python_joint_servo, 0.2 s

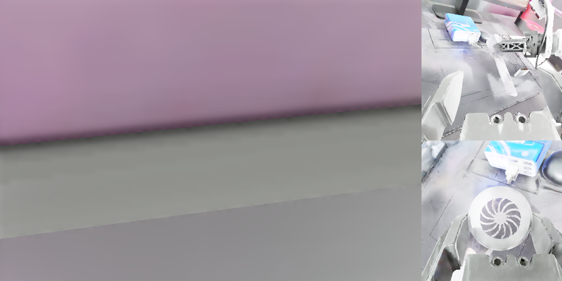R joints -41 -8 52 -1 78 28 -47, 299 101 83, 61 53 -59, 43 -85 -31, 61. L joints 22 26 63 -27 -31 60 -84, 167 244 161, 79 -59 -17, -46 -75 47, 80. Camera 636 -47 394, -82 19 -54, 23 97 0
right.servo_j([-0.714, -0.139, 0.900, -0.014, 1.356, 0.494, -0.815])
right.gripper.move(0.061)
left.servo_j([0.392, 0.452, 1.099, -0.478, -0.537, 1.048, -1.462])
left.gripper.move(0.080)

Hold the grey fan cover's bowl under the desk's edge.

right.servo_j([-0.626, -0.202, 0.927, -0.096, 1.241, 0.362, -0.608])
right.gripper.move(0.020)
left.servo_j([0.433, 0.494, 1.000, -0.377, -0.673, 1.082, -1.438])
left.gripper.move(0.079)
